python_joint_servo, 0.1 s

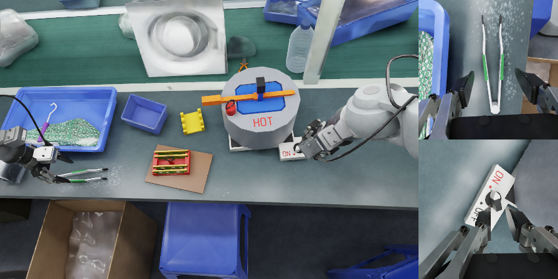R joints -111 -57 65 103 34 -3 -38, 512 -115 82, 27 22 -94, 72 60 35, 25. L joints 105 31 -27 -59 -58 -27 69, 412 595 54, 5 -26 -96, -99 -17 0, 59. Camera 141 34 850, 44 15 -89, 8 -99 -12
right.servo_j([-1.934, -1.000, 1.138, 1.794, 0.599, -0.057, -0.668])
right.gripper.move(0.025)
left.servo_j([1.837, 0.544, -0.464, -1.034, -1.010, -0.467, 1.212])
left.gripper.move(0.059)

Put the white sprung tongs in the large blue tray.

right.gripper.move(0.026)
left.servo_j([1.850, 0.540, -0.482, -1.023, -1.037, -0.475, 1.236])
left.gripper.move(0.060)
